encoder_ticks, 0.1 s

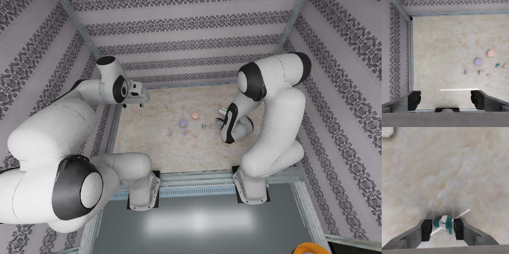R joints 16 21 -4 -168 -9 189 97, 290 -236 18, 0 0 -100, -52 -86 0, 32. L joints 0 -39 0 -158 1 121 46, 333 309 328, 2 1 -100, -2 -100 -1, 78. Camera -191 -2 981, 49 1 -87, -5 -100 -5
2231,2288,1999,138,1942,4199,3154,32,2045,1607,2049,247,2060,3420,2567,78

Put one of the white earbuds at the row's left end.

2230,2295,2000,141,1944,4203,3158,24,2045,1607,2049,247,2060,3420,2567,78
